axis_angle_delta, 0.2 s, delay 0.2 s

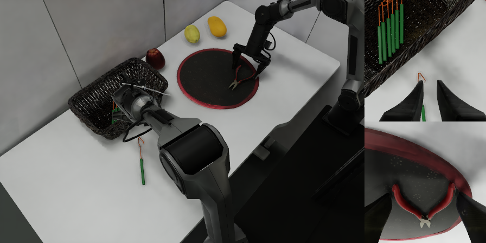R 354 -262 21, -5 34 -94, -99 -12 1, 87. L 405 191 112, 23 -24 -94, -67 -75 3, 17. Camera -14 451 839, 38 -39 -84, -71 -71 1

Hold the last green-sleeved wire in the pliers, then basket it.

right gripper: 8.8
left position: -4.2 5.0 -1.3; rotation: 0.24 -0.08 0.97 4.7; gripper: 1.6
